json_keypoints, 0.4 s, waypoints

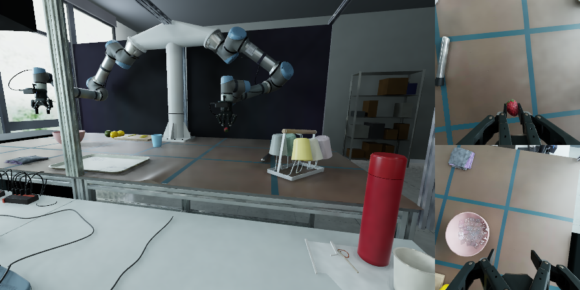R 449 -849 224, 7 3 -100, 15 -99 -2, 87. L 348 506 145, 0 0 -100, -13 -99 0, 28. Camera 1677 753 282, -96 -22 -18, -22 97 0
{"right": {"points": [440.7, -852.1, 343.8, 441.7, -796.0, 225.0, 457.2, -901.8, 223.3]}, "left": {"points": [347.9, 505.7, 264.5, 344.6, 481.8, 144.5, 350.9, 529.5, 144.5]}}

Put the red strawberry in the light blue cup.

{"left": {"points": [347.4, 418.0, 365.2, 345.8, 407.7, 245.3, 348.5, 427.6, 245.2]}}
